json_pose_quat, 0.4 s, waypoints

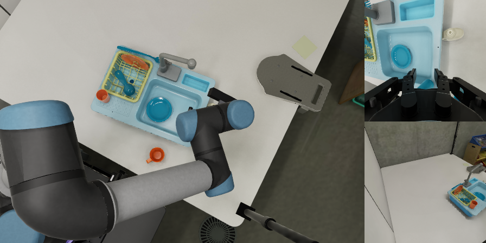R 507 -270 151, -5 37 -93, 8 -92 -38, 38. Camera 308 -313 1191, 16 8 -98, 45 -90 0
{"arm": {"position": [0.507, -0.270, 0.151], "rotation": [0.191, -0.980, -0.046, 0.014], "gripper": 0.038}}

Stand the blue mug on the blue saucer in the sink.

{"arm": {"position": [0.435, -0.354, 0.156], "rotation": [0.046, -0.998, -0.046, 0.007], "gripper": 0.076}}
